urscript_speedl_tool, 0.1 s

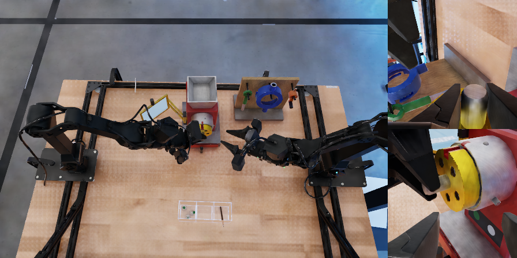R 112 854 370, -85 25 47, 48 0 88, 39. L 27 870 374, 84 49 22, -50 87 0, 16. Camera 1022, 0 91 43, 100 0 0

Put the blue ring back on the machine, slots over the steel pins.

speedl(in_tool([0.000, 0.000, 0.000, 0.00, 0.00, 0.00]), a=5) # right
rq_move(128) # right
speedl(in_tool([-0.009, 0.001, 0.003, 0.00, 0.00, 0.00]), a=5) # left
rq_move(255) # left
